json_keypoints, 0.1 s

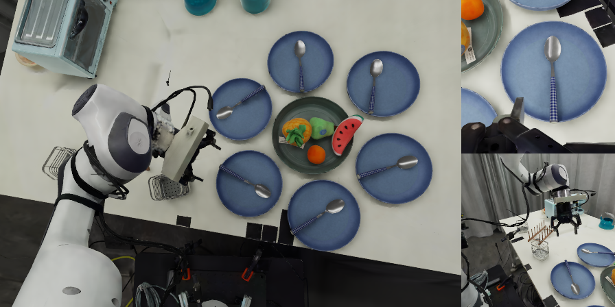R 487 -43 214, -27 -46 -84, -86 51 0, 89. Camera 421 -205 926, 13 15 -98, -2 -99 -15
{"arm": {"points": [519.5, 12.1, 315.5, 534.2, -71.0, 214.3, 440.2, -15.8, 214.0]}}

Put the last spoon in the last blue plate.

{"arm": {"points": [522.7, 10.8, 313.4, 536.2, -72.3, 212.0, 442.6, -16.5, 212.4]}}
